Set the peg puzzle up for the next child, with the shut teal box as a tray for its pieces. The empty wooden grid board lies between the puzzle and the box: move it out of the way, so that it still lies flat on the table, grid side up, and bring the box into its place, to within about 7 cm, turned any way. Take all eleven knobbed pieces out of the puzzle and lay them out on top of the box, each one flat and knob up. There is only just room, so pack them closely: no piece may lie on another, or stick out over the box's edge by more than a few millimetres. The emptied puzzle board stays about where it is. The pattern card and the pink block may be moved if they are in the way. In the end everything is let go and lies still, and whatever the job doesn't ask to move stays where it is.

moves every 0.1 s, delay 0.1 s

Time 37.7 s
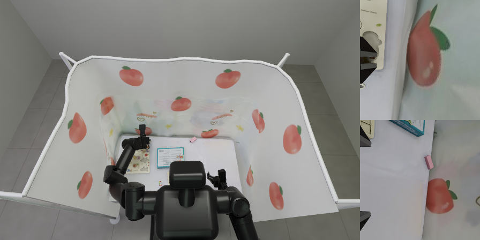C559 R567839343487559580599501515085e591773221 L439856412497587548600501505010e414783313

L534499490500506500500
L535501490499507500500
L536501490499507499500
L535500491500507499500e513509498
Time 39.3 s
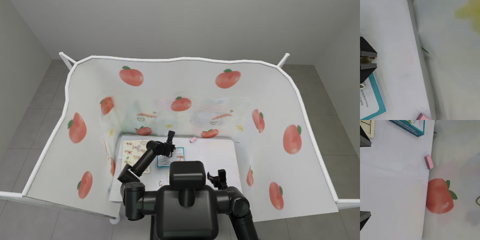C559 R567839343487559580599501515085e591773221 L492856398514588546596500471010e431791315

L520501495500504500500
L513500497
L510501498501502500500
L510501498501503501500
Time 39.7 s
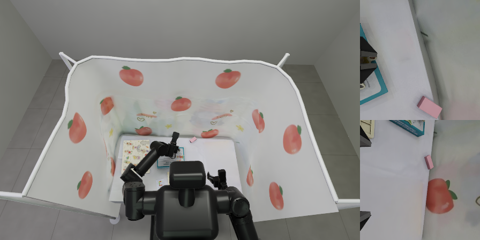C559 R567839343487559580599501515085e591773221 L498857396516588546594500467010e434791316

L512501497500503500500
L509501498
L507501498500502500500
L507501498
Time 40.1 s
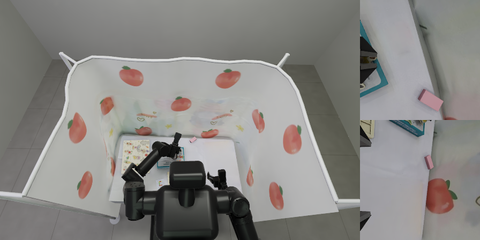C559 R567839343487559580599501515085e591773221 L501858395517588545593500464010e436792316

L507500499500502500500
L508500499
L505500500
L503500500
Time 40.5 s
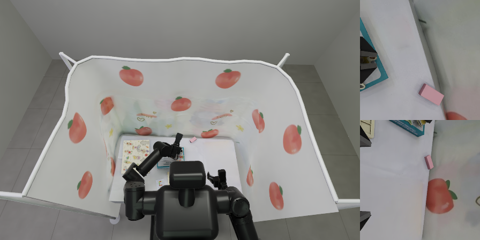C559 R567839343487559580599501515085e591773221 L504858395518588545593500463010e437791317

Le498497504
Le497497504
L498500501
hold
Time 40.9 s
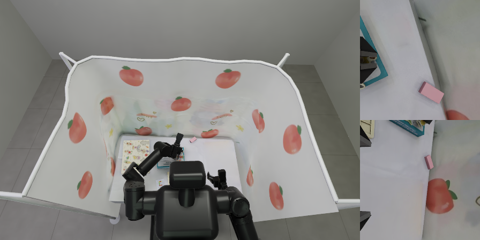C559 R567839343487559580599501515085e591773221 L504858395518588545593500462010e436791318

hold
hold
hold
hold
hold
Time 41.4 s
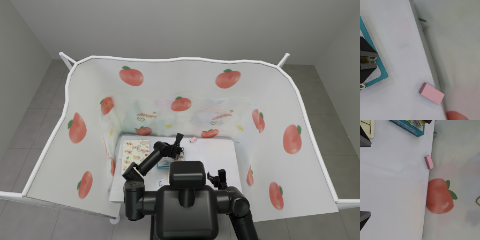C559 R567839343487559580599501515085e591773221 L504858395518588545593500462010e436791318

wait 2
L500502501
L500505500
L500507500500501500500
L500508499
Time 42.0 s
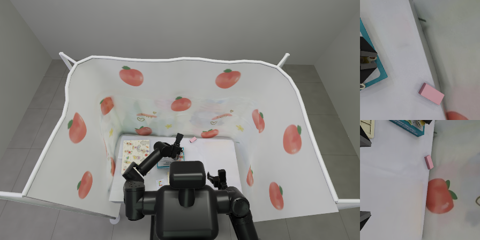C559 R567839343487559580599501515085e591773221 L504859395519587545592500462010e436791318

L499508500
L499507500
L500504500
hold
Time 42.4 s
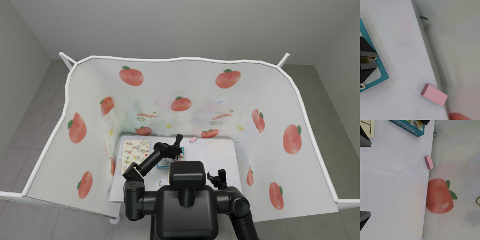C559 R567839343487559580599501515085e591773221 L504862395518588545592500462010e436791318

hold
hold
L501501499500500500511
L501501499500500500511
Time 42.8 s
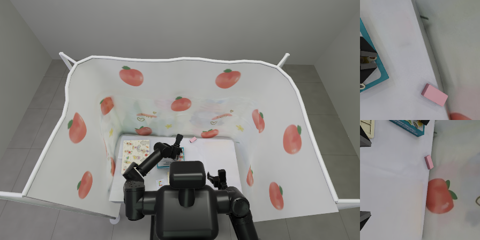C559 R567839343487559580599501515085e591773221 L504862395518588545592500462012e436791318

L500495499500499500508
L499489499500498500500
L491488502500496500500
L482490503500495500500
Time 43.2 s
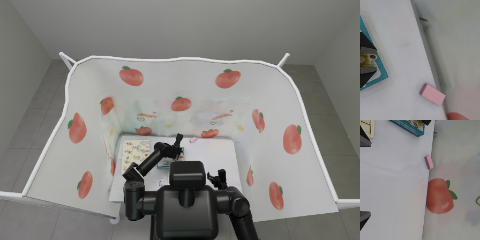C559 R567839343487559580599501515085e591773221 L503858395517587545593500464020e435791317

L470495504499494500500
L464498505499493500500
L461499506500493501500
L463500505500494500500
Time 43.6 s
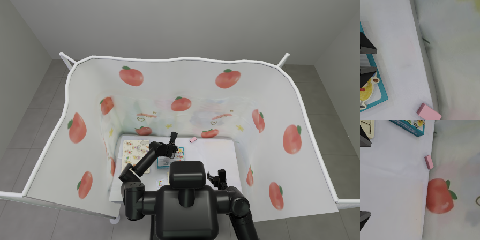C559 R567839343487559580599501515085e591773221 L491857397513588546596500473020e430790315

L463500506500494500500
L462500506500494500500
L463500506500493500500
L462500506500493501500
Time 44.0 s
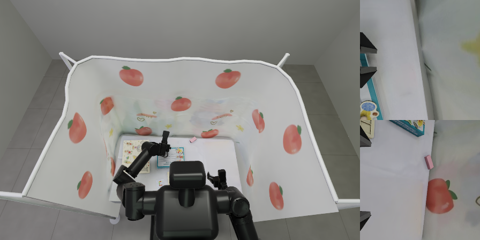C559 R567839343487559580599501515085e591773221 L476857400509588547598500481020e423789312

L462500505500493500500
L462501505500493500500
L461502505500493501500
L462501505500493500500
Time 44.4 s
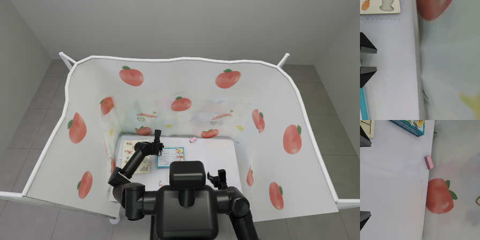C559 R567839343487559580599501515085e591773221 L461857402504588548600500490020e417787310

L462502506500493500500
L462503506500493500500
L462504505500493500500
L461504505500493501500e495499495
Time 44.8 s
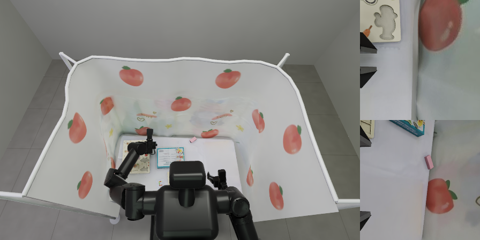C559 R567839343487559580599501515085e591773221 L447858405500587548600500500020e413785308

L462505505499493501500e497500496
L465506504499493499500
L464506505500493500500
L461506505500493501500
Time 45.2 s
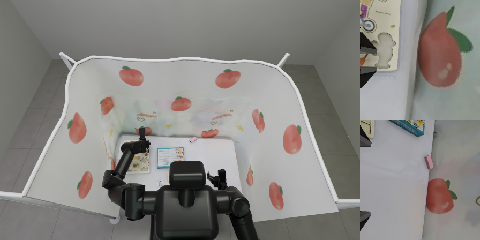C559 R567839343487559580599501515085e591773221 L432860407496588548600500509020e411784308

L462506505500493500500
L462504507500493500500
L462504507500493501500
L462503508501493501500
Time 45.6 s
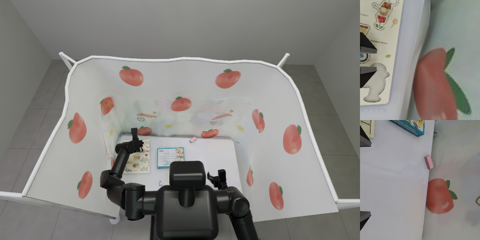C559 R567839343487559580599501515085e591773221 L418863409491588547598500519020e409783308

L466503507501493500500
L470503505500494500500
L476502505500496500500
L486499504
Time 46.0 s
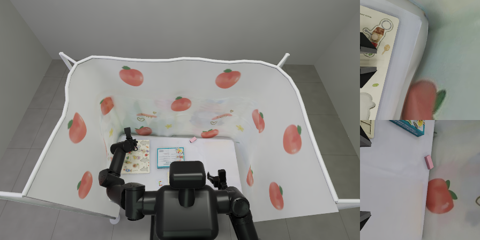C559 R567839343487559580599501515085e591773221 L406865411488588546597500526020e409781311

L489500502500498501500
L489501502500497500500
L489501502
L491500503
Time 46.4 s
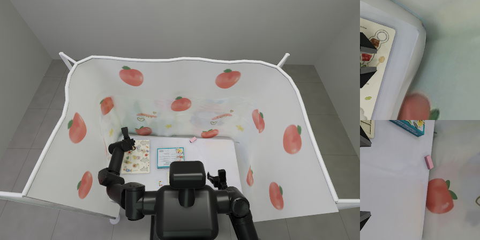C559 R567839343487559580599501515085e591773221 L402865411486588546596500529020e409780312

L492500502500498500500
L492500502
L493500502
L493500502501499501500
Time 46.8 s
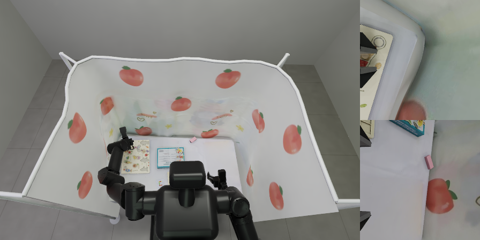C559 R567839343487559580599501515085e591773221 L399865412486588546595500530020e409779313

L494500501
L497501500
hold
hold
